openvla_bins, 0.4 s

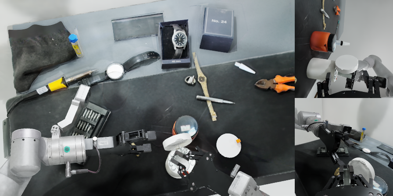R 67 130 686, -85 -46 28, 51 -84 16, 12. L 0 98 708, 98 -6 18, 13 -47 -87, 70. Camera 817, 0 -33 -94

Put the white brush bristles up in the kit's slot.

126 130 134 128 128 128 0 128 128 128 128 128 128 254
